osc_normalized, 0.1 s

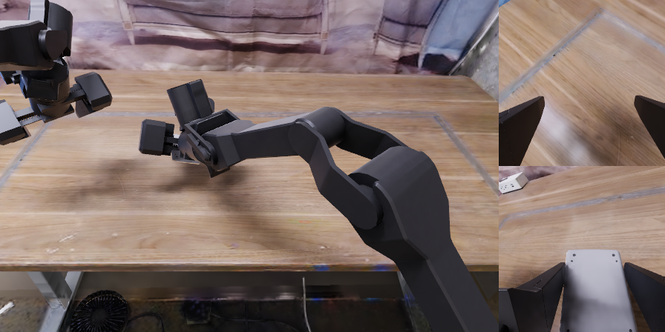R 544 127 72, 78 35 -52, 21 -93 -32, 52. L 507 352 141, 50 39 -77, 65 -76 3, 86. Camera -35 20 495, 76 -4 -65, -3 -100 3

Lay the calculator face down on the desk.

[-0.018, 0.035, -0.040, -0.145, -0.020, 0.041, 0.03, -0.008, 0.011, 0.006, 0.021, 0.027, -0.017, -1.00]
